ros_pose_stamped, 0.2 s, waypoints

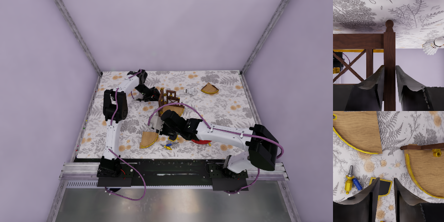R 200 38 120, 34 60 -72, 94 -20 28, 24. L 430 65 80, -14 -63 -77, 98 -20 -1, 18. Camera -121 10 858, 51 2 -86, 1 -100 -2
right_pose: {position: {x: 0.1999, y: 0.0384, z: 0.1199}, orientation: {x: -0.688, y: -0.621, z: -0.356, w: 0.118}}
right_gripper: {position: 0.0237}
left_pose: {position: {x: 0.4301, y: 0.0647, z: 0.0798}, orientation: {x: 0.728, y: 0.595, z: -0.267, w: 0.212}}
left_gripper: {position: 0.0179}

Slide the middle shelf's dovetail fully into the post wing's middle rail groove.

right_pose: {position: {x: 0.1744, y: 0.0578, z: 0.0912}, orientation: {x: -0.623, y: -0.720, z: -0.266, w: 0.150}}
right_gripper: {position: 0.0244}
left_pose: {position: {x: 0.4300, y: 0.0648, z: 0.0799}, orientation: {x: 0.728, y: 0.595, z: -0.267, w: 0.212}}
left_gripper: {position: 0.0000}
